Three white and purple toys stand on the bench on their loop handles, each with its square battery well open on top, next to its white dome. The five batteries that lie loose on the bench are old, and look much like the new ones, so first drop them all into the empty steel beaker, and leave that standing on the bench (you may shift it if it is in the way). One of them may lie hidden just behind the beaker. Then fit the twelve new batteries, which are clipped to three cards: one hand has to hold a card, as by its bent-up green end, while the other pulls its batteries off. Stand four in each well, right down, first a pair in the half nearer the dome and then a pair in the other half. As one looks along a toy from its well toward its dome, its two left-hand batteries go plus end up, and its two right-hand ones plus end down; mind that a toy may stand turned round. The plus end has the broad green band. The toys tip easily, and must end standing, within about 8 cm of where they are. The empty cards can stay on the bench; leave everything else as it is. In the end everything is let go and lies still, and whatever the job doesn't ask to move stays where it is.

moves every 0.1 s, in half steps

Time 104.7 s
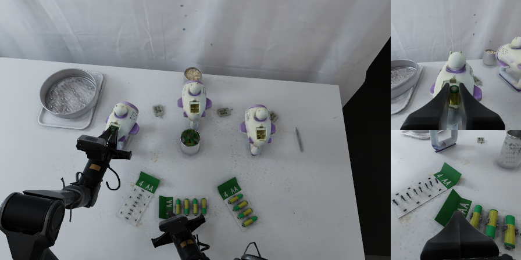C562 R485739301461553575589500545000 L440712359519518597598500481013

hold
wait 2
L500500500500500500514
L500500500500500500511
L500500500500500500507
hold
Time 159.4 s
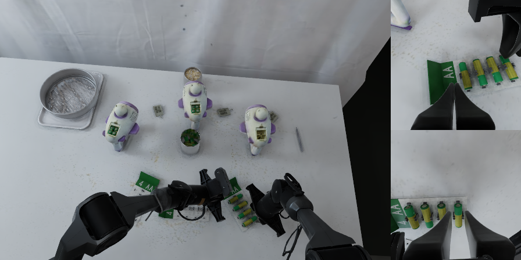C562 R553741297485599492549501413021 L531742316566572522532500405000

R497536498 L504534500
R497532498 L501528498500500500500
R497526498 L495526493496500502500
R497518498 L493522492496500502500
R497510498 L492522491496502502500
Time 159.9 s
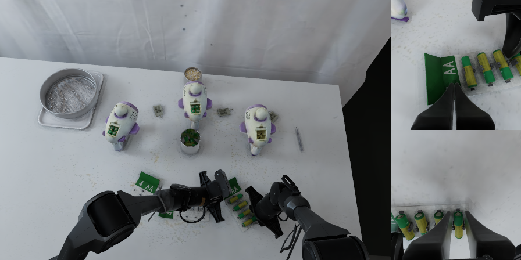C562 R554746297485599492549501413021 L531747316565572523532501405000

R497506498 L492520491
R497504498 L492518491
R497504498 L492518491
R497504498 L492520491
R497504498 L492520491
L492518491
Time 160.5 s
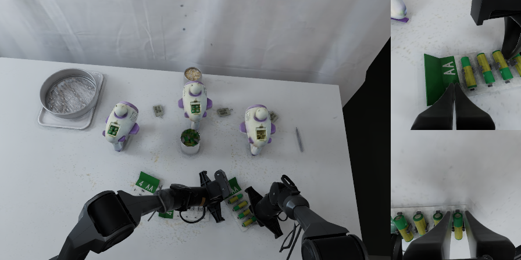C562 R553747297485598492549500413021 L531747316566572523532501405000

L491518492
L492516493
L492516493
L492514493
L492514493
L492514493
L496510495
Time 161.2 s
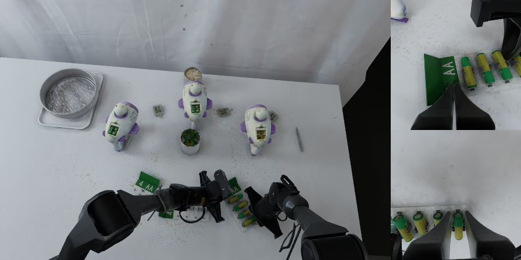C562 R553747297485598492549500413021 L531747316566571522532500405000

L495508497
L495508497
L495510497
L497508498
L497508498
L495508497
L495510497
L495510497
L495508497
R500500500500502500479 L495510497
R500500500500502500479 L495510497
R500500500500502500489 L497508498
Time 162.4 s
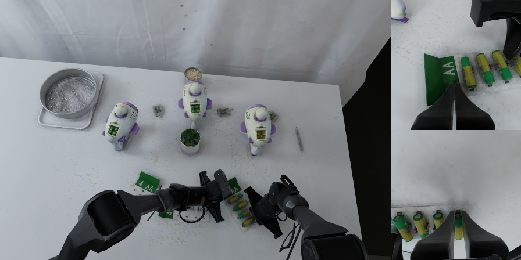C562 R553747297485598492549500413012 L531747316566571522532500405000

R500500500500502500489 L497508498
R500500500500502500489 L495508497
R500476500 L495510497
R502450501 L495510497
R504428516523490497490 L495508497
R504414532546476496490 L495510497
R508418546562464492490 L495510497
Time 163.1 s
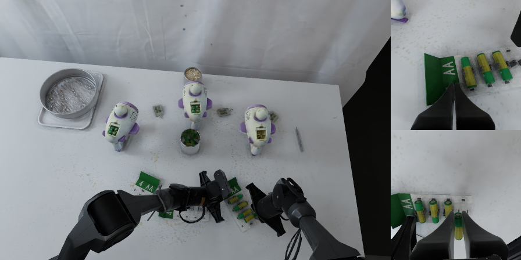C562 R553737300485599505553512416012 L531747316567571522531500405000

R511428550568458486490 L495510497
R512434560571454481490 L495510497
R512436564570452478490 L495510497
R512438567569452472490 L497510498
R511436569569452468490 L497508498
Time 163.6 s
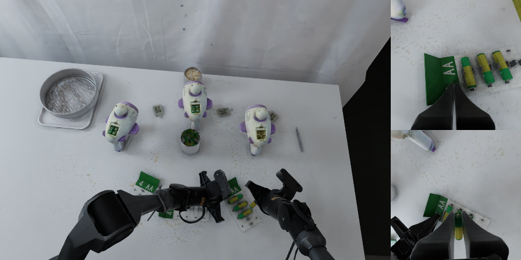C562 R555725311488588545577536448012 L531747316567571522532500405000

R510434570567452463490 L495510497
R509432572567452460490 L495510497
R507428576567456455490 L495510497
R508424578566458453490 L495510497
R509418581566462450490 L495510497
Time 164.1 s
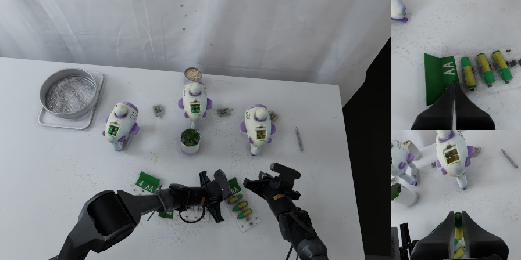C562 R556713325490564576596527491012 L531747316567571522531500405000

R513416586565466447490 L495510497
R514424577554474455490 L495510497
R511428569546482464490 L495510497
R505444547531490478490 L495510497
R504460530521494487490 L495510497
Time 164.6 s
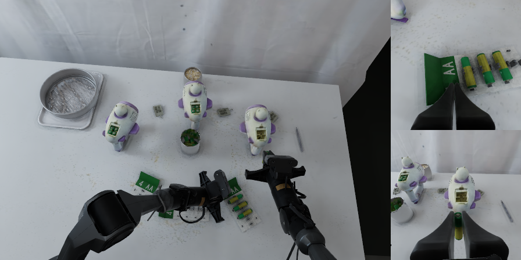C562 R557703337490543590600503509012 L531747316567571522531500405000

R502472517511496493490 L493512496
R502478513507498495490 L493512496
R503480511506498497490 L495510497
R503480511506500497490 L497510498
R502484508 L495510497
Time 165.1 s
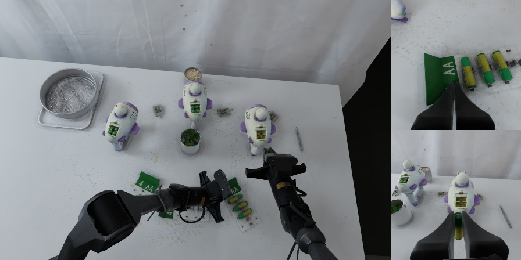C562 R557701339490541591599500511012 L531747316567571522532500405000

R501488505 L495510497
R501494503 L495510497
R502496501 L495510497
L495510497
L495512497
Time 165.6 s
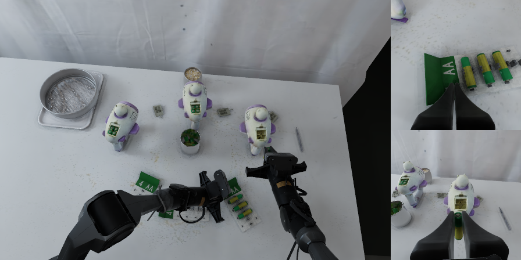C562 R557701339490540591599500511012 L531747316567571522531500405000

L495512497
R499492530509500500490 L493512496
R498484556515500502490 L493512496
R494478579526500503490 L495510497
R492476587532500504490 L495510497
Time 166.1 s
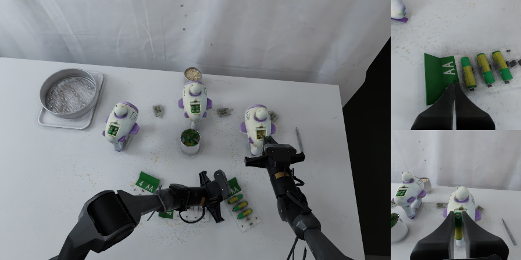C562 R557698349490530595599500510012 L531747316567571522531500405000

R491484580530500503490 L495510497
R494494568526500503490 L495510497
R495514545515500502490 L495510497
R495528529506498501490 L495510497
R497530514 L495510497
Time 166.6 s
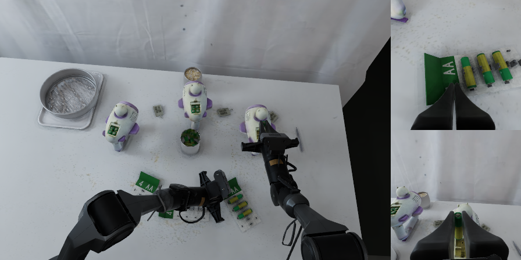C562 R556699360490517598599500510012 L531747316567571522531500405000

R497526505 L495510497
R497524501 L495510497
R498526499 L495510497
R498528499 L495510497
R498532496 L495510497
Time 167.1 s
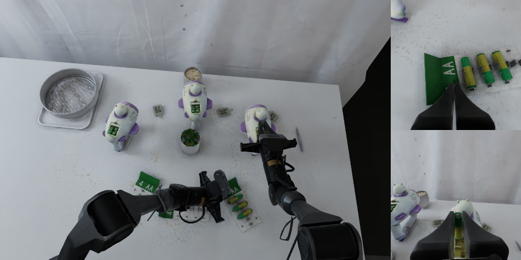C562 R556703361490516598599500510012 L531747316567571522531500405000

R498534496 L495510497
R496536495 L495510497
R496544495 L495510497
R497554494 L495510497
R497546494494498499490 L495510497
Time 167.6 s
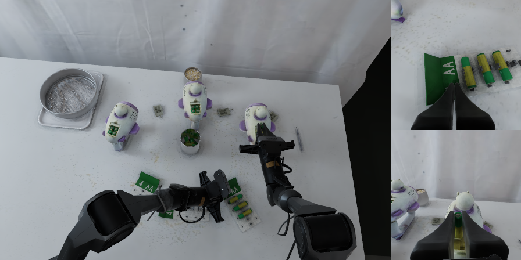C562 R556708362490515598599500510012 L531747316567571522531500405000

R496534491494498499490 L495510497
R496520491 L495510497
R496514491 L495510497
R496516491 L495510497
R496516491 L495510497
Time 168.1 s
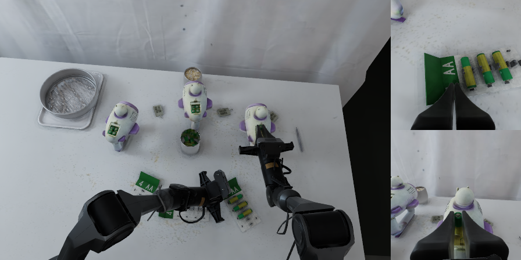C562 R556709362490515598599500510012 L531747316567571522531500405000

R497514494 L495510497
R496512495 L495510497
R495508497 L495512497
R497506498 L495512497
R497504498 L495510497
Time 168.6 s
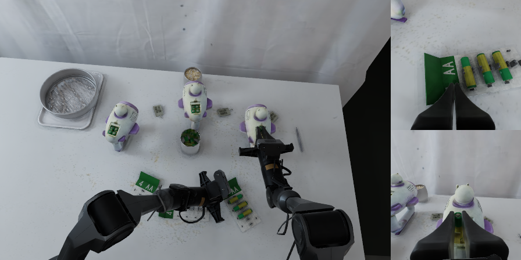C562 R556711361490517598599500510012 L531747316567571522531500405000

R498504499 L495510497
L495510497
L495510497
L497510498
L497508498
R500500500499500502514 L497510498
R500500500499500502511 L495510497
R500500500500500500508 L495510497
L495510497
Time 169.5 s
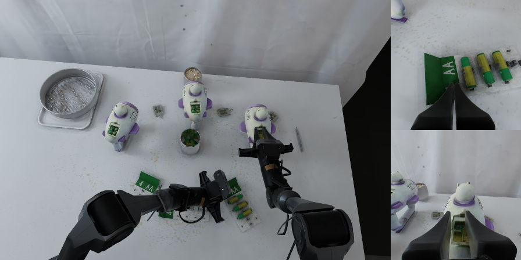C562 R556711361489518598599500511023 L531747316567571522531500405000

L497510498
L497510498
R500482479498500503500 L495510497
R502466457494500506500 L495510497
R498478423476506521500 L495510497
R492498401458510533500 L497510498
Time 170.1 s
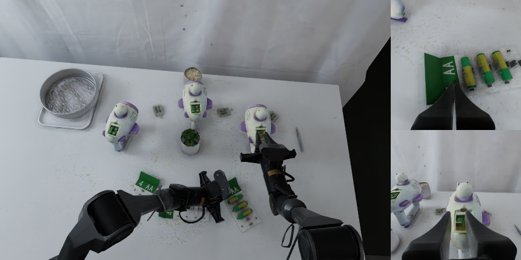C562 R556708353489525596599506510023 L531747316567571522531500405000

R489524395446514543500 L497510498
R492538401440520549500 L494510499
R493544411438524548500 L495510497
R491544414438528548500 L495510497
R491544419437532545500 L495510497
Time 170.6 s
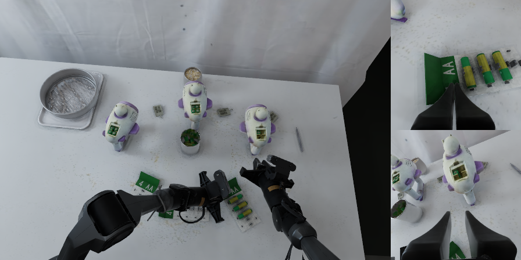C562 R554716333489559580592536486023 L531747316567571522531500405000

R489544422438532543500 L497510498
R487540430438534540500 L497510498
R484534435438536536500 L497510498
R486534439436538530500 L495510497
R488534440435536525500 L495510497
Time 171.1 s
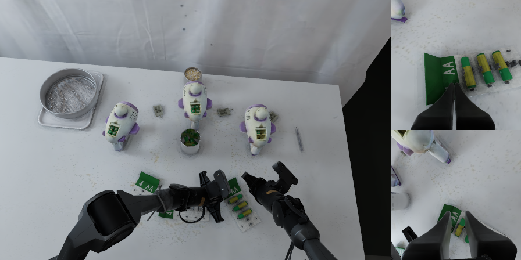C562 R552726317488587549573541445023 L531747316567571522531500405000

R488542440433534521500 L495510497
R488548440430536518500 L495510497
R489554443428536514500 L495510497
R490556446427536511500 L497510498
R492560461443528507500 L496510500
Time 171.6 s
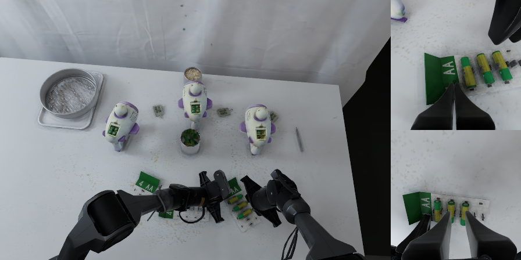C562 R550737305486599505555512417023 L531747316567571522531500405000

R493562475458522506500 L497510498
R496552491477514503500 L495510497
R496542500489508503500 L494510499
R497522505498506503500 L495510497
R498510508 L495510497
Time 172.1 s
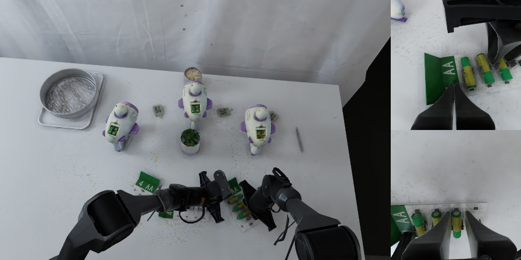C562 R549747302485599492549500413023 L531747316567571522531500405000

R499502506 L495510497
L497510498
L497510498
L497510498
L495510497
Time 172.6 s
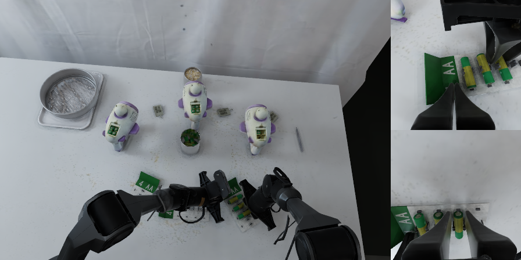C562 R549747303484598492548501412023 L531747316567571522531500405000

L495510497
L495512497
L495510497
L496510500
L496510500
L495510497
R500500500500500500477 L495510497
R500500500500500500477 L494510499
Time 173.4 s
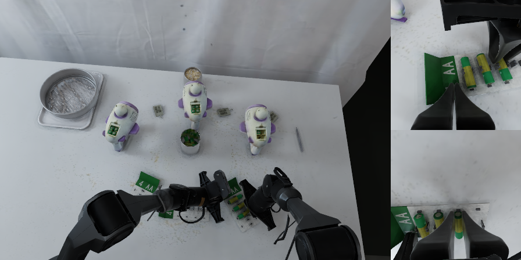C562 R549747303484598492548501412012 L531747316567571522531500405000

R500500500500500500489 L496510500
R500500500500500500489 L497510498
R500500500500500500489 L495510497
R500476500 L494510499
R500454500 L494510499
R505430515523488497490 L497510498
R508412530546478496490 L495512497
R514416540562466492490 L494510499
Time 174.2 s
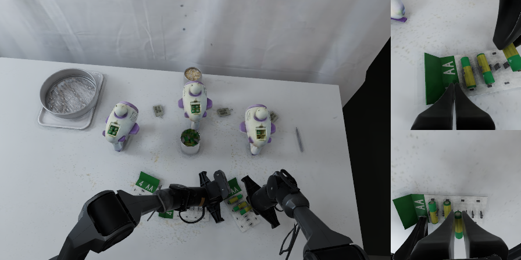C562 R550737305484599505552513416012 L531747316567571522531500405000

R516428544568458486490 L494510499
R518436549569454480490 L496510500
R518436554568452477490 L496510500
R517438556569452472490 L496510500
R516438557568452470490 L496510500
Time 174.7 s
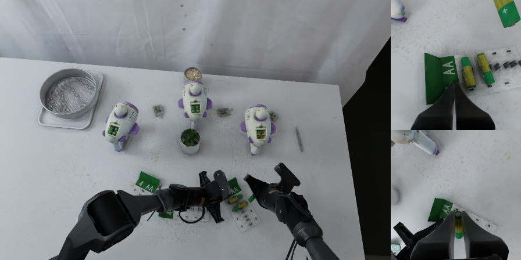C562 R554725315488589545576537447012 L531747316567571522531500405000

R517436558566454464490 L496510500
R516434560567454460490 L494510499
R519430564565458454490 L494510499
R522426566565460452490 L496510500
R522420570564464449490 L496510500
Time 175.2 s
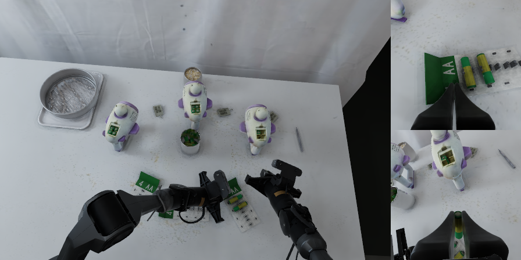C562 R558714327492565575596527487012 L531747316567571522531500405000

R523414573565468447490 L496510500
R520420566555476453490 L496510500
R518430557545482461490 L496510500
R509452537528488475490 L496510500
R500466523519492488490 L496510500
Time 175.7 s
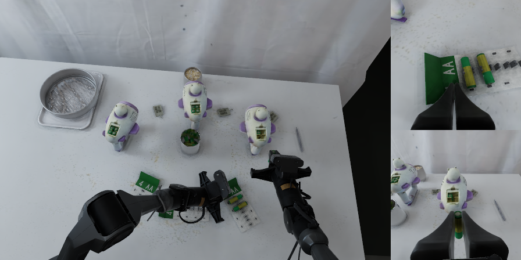C562 R562703337494543590600503505012 L531747316567571522531500405000

R497474514510496494490 L496510500
R497478510509498496490 L496510500
R497480510506498497490 L496510500
R497482510507498500490 L496510500
R496484507 L496510500
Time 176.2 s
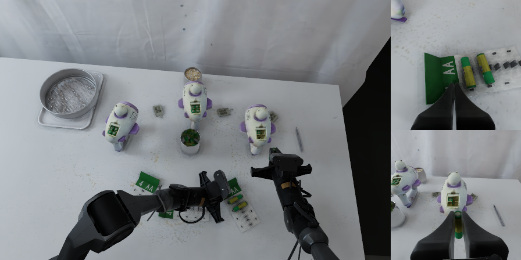C562 R562701339494540591600500507012 L531747316567571522531500405000

R498490503 L496510500
R499494502 L494510499
R497496501 L496510500
L496510500
L496510500
L494510499
R498492529507500500490 L494510499
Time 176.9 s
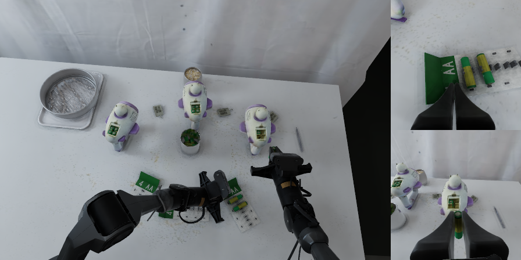C562 R562700339493539592600500507012 L531747316567571522531500405000

R497486558515500502490 L496510500
R494480584527498501490 L496510500
R491476592533498503490 L496510500
R495486582530498501490 L496510500
R497494570525500501490 L496510500
